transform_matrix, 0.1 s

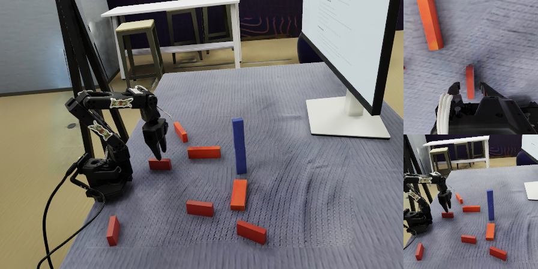R 94 95 51, 0 0 -100, -5 -100 0, 29. Camera 385 -541 483, -23 84 -50, 97 20 -12
matrix: 0.999 -0.052 0.001 0.094 -0.052 -0.999 -0.002 0.095 0.001 0.002 -1.000 0.051; gripper: 0.029

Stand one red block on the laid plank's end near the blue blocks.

matrix: 0.999 -0.051 0.006 0.094 -0.051 -0.999 0.003 0.095 0.006 -0.003 -1.000 0.034; gripper: 0.028
